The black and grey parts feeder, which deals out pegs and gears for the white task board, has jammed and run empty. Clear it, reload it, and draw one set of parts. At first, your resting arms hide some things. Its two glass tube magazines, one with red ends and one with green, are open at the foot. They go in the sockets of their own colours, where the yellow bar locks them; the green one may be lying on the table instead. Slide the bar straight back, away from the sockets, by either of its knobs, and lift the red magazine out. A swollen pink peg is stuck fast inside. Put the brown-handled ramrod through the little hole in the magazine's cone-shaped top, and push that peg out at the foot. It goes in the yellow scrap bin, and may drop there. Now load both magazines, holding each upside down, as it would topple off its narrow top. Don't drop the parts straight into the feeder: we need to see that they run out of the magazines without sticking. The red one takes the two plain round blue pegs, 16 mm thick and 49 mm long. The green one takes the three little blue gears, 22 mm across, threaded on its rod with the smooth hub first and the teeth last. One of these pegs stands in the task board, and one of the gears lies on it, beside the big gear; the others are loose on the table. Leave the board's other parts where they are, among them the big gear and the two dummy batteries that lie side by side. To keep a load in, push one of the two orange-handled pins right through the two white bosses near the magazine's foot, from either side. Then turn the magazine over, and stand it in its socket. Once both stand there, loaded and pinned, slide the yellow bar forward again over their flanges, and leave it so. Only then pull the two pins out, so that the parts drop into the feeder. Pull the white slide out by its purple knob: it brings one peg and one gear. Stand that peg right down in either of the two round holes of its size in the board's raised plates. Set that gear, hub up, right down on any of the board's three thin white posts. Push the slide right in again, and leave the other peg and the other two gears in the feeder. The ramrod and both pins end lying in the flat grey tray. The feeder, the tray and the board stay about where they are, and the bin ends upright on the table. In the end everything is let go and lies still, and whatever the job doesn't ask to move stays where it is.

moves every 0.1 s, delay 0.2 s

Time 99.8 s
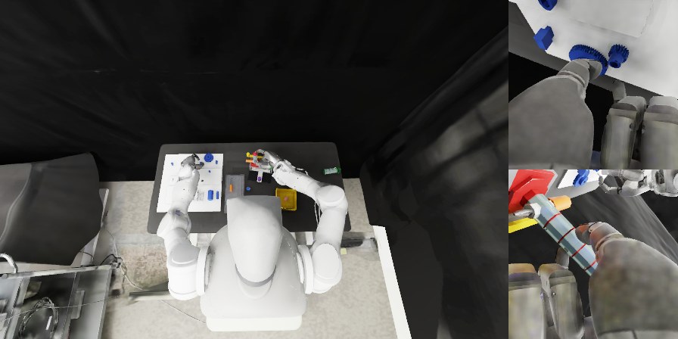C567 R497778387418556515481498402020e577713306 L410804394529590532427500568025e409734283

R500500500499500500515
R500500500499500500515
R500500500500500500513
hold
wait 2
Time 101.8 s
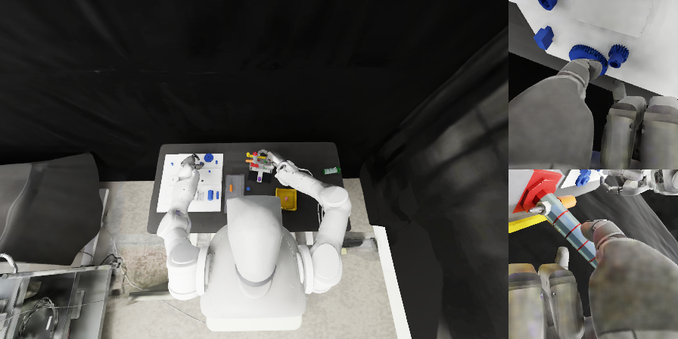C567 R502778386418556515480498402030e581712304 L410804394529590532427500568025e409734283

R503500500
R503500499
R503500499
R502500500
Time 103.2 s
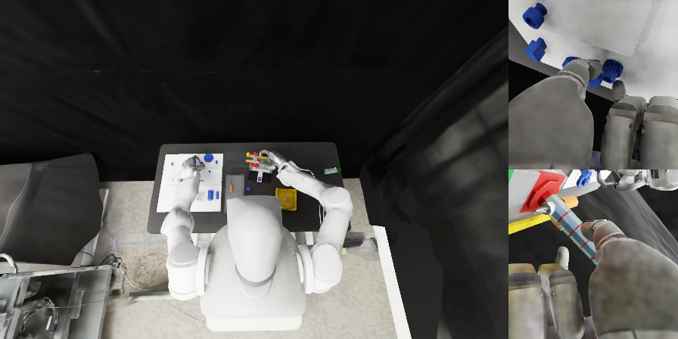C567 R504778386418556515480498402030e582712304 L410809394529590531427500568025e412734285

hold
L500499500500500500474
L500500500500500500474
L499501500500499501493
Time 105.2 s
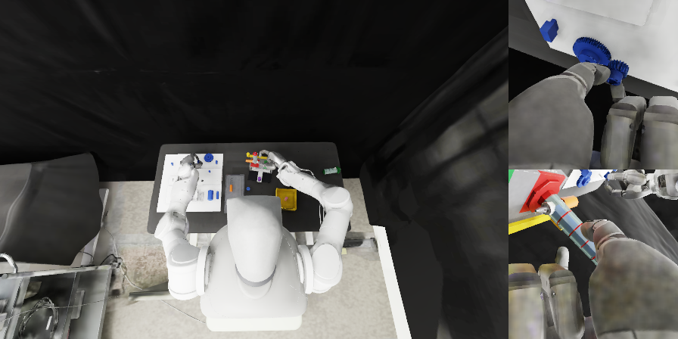C567 R504778386418556515480498402030e582712304 L409800394529590532426500568008e406734281

hold
hold
L513500498500503496494e501501499
L547500492499511486494e503506495
L587494482499520475494e507512489
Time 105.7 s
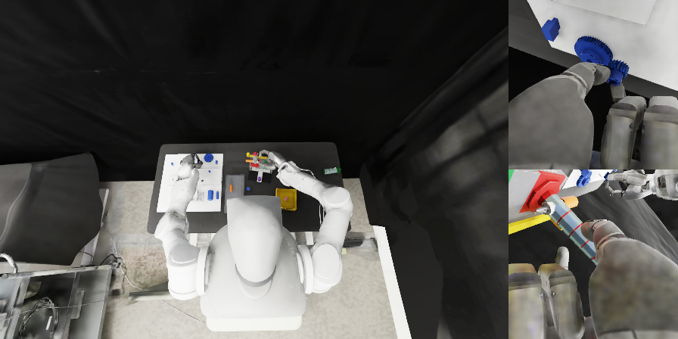C567 R504778386418556515480498402030e582712304 L411800394530590532427500569008e407734281

L613479470500527465494e509516484
L618460457502530459494e510517481
L607441449504529457494e510517479
L583433447505525460494e510515480
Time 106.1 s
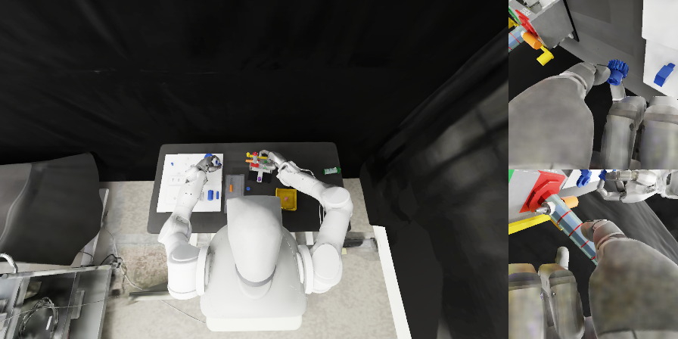C567 R504778386418556515480498402030e582712304 L450793384572568514459525588008e409739276

L555439455505520468494e508511483
L528461471503512481494e505506490
L510485489501504493494e502502496
L502498498
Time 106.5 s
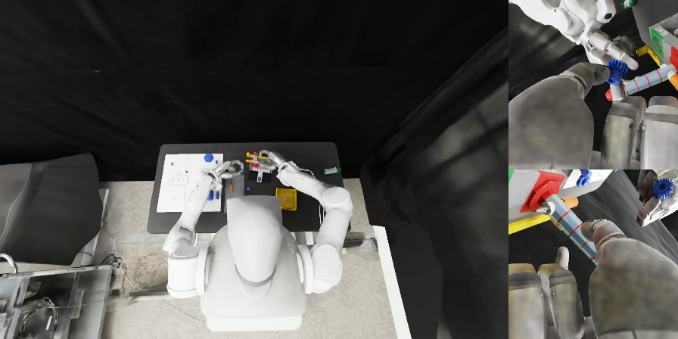C567 R504778386418556515480498402030e582712304 L481767364597522488506529596008e413744269

hold
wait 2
R504501497496503505500e505504496
R514502491488510516500e517514484
R530503485480518528500e529522470
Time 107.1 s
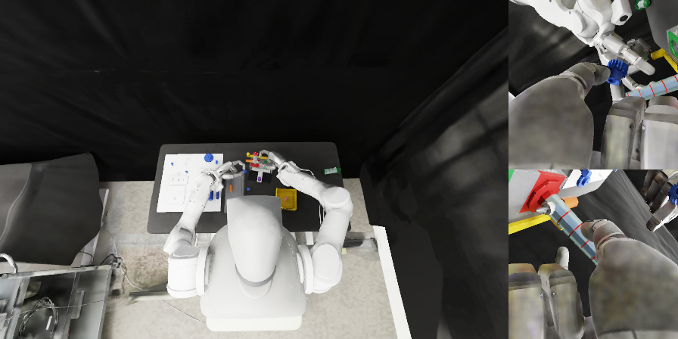C567 R504778386418555515480496402030e583713302 L482765363597519486509528596008e413745268

R548501483476523534500e536523459
R558496486479524533500e537518455
R556493490485521527500e530510460
R539495493491513516500e519504474
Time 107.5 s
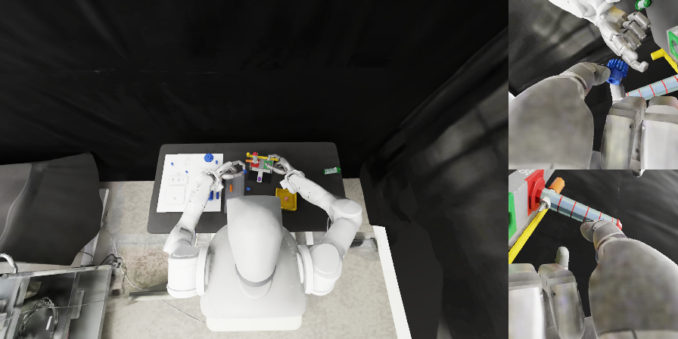C567 R519776381407522529464458417030e594720291 L482765363597518486509528596008e413745268

R516499496496504506500e508501489
R503501498
hold
hold
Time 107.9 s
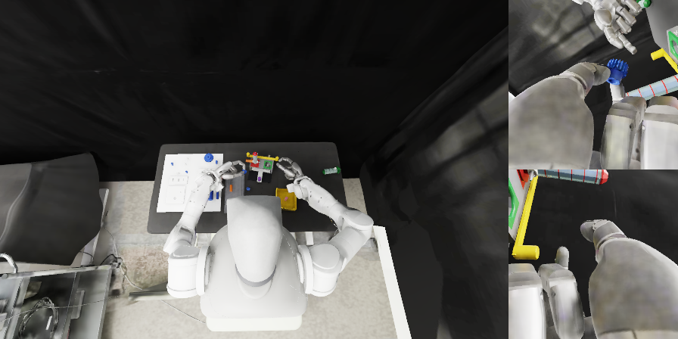C567 R532774378409507542462441428030e601722281 L482765363597518486509528596008e413745268

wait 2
R491503498497500504500e497505500
R468507491491498514500e489516500
R442509480483495527500e479529498
R425507471476494537500e470539493
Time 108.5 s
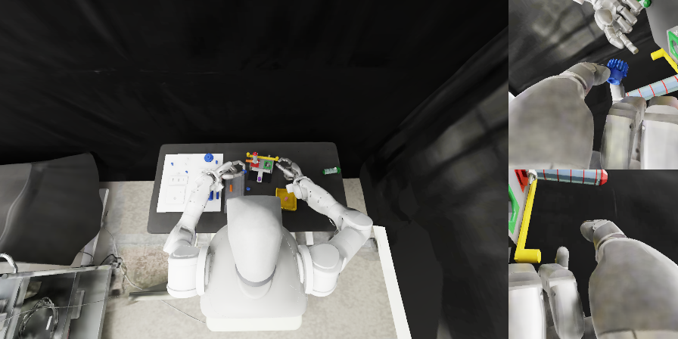C567 R528775378409503541466436431030e599725281 L482765363597518486509528596008e413745268

R423501467474495544500e464544486
R433493468475496547500e462543479
R450489473478498543500e464537475
R469489481483501535500e471528476
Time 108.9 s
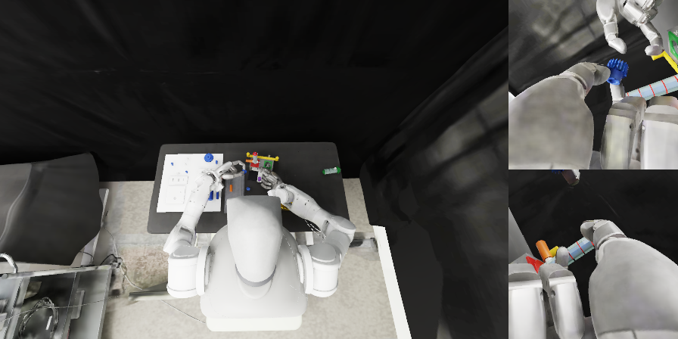C567 R500775367416464540517412456030e588739277 L482765363597518486509528596008e413745268

R484493489490501521500e482516484
R494498495497500508500e493506494
hold
hold
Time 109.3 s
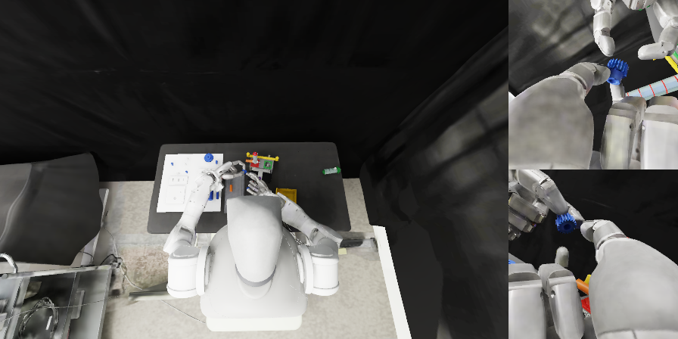C567 R488772360436441550553420474030e577750269 L482765363597518486509528596008e413745268

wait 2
R495496502500500500505
R491493503500500500505
R489491502
R490492502501499500500
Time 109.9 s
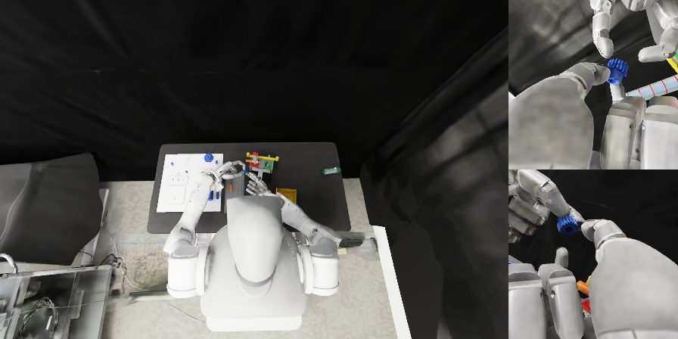C567 R487771360436441550554420474033e576750269 L482765363597518486509528596008e413745268

R494495502
R496497501
R498499500
hold
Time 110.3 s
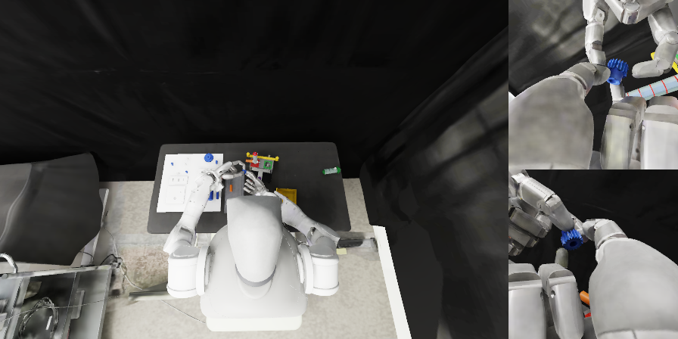C567 R484768361436440549554420474034e575750271 L482765363597518486509528596008e413745268

R499500500500500499464
R499500500500500499464
R500499500500500500485 L500500500500500500495
R501497500501500501485 L497502502
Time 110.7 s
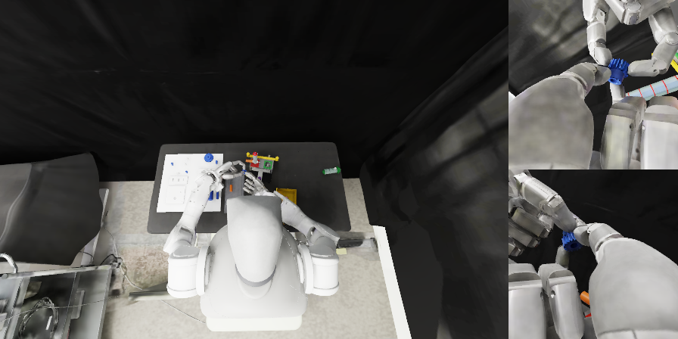C567 R483769361436441549554420474017e574750271 L483764362597518485510528596003e413745268

R501497500501500501485 L497503502
R500497500 L497503502
R500497500 L496503502
R501497500 L496503503
R501497500 L497503503
R501497501 L497504502
R500497501 L497504502
R500497500 L497503502
R501497500 L497503502
R500497500 L497503502
R500497500 L497504502
R501497500 L497504502
R500497500 L497503502
R500497500 L497503502
R500498500 L497504502
R500498500 L497504502499499501532
R500497500 L497503502499499501532
L499501501500500501519
hold
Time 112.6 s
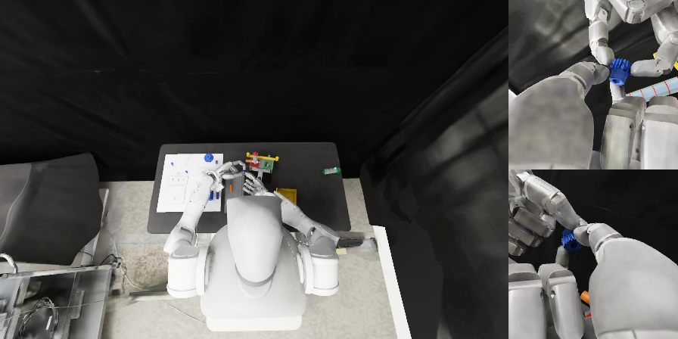C567 R483768361436441549554420474017e574750271 L482765363597517486509528596018e413745268

hold
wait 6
L493502500500499502500e496499498
L475508500502497506500e485495493
L452515499504494513500e470488487
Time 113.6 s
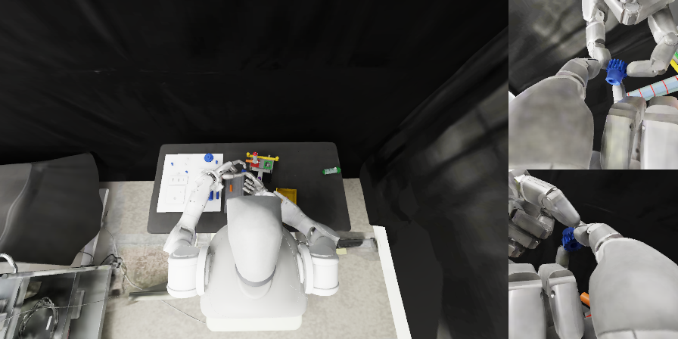C567 R483768361436441549554420474017e574750271 L482765363597518486509528596029e412744267

L434516497505492519500e459481481
L422514494506492523500e453473477
L417508490507494525500e452464476
L419501487507496527500e454458477
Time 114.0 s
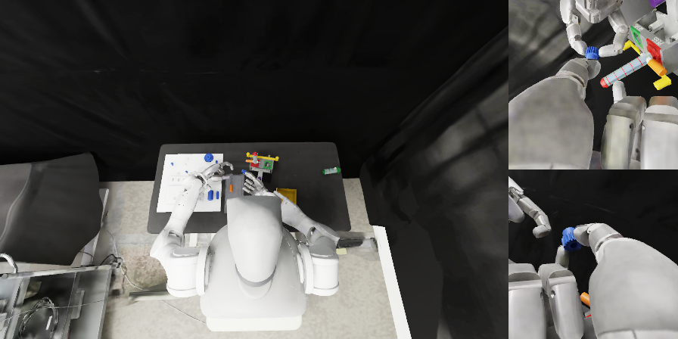C567 R483768361436441549554420474017e574750271 L460770362592539496495522597029e399738262

L426495486507497526500e459453479
L437491487506499524500e466452483
L451489488505501521500e475457487
L466489491504502516500e483466491
